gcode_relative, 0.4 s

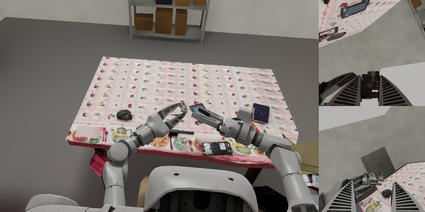R 621 -84 249, 44 90 2, 81 -39 -44, 81. L 643 -11 238, 72 -69 7, 58 65 49, 36. Camera -114 45 988, 71 4 -70, 9 -100 4

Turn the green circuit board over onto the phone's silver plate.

T1 G91 G1 X13.8 Y27.8 Z-0.3 A0.0 B0.0 C0.0 S81.5
T2 G91 G1 X0.2 Y0.4 Z0.3 A0.0 B0.0 C0.0 S30.3
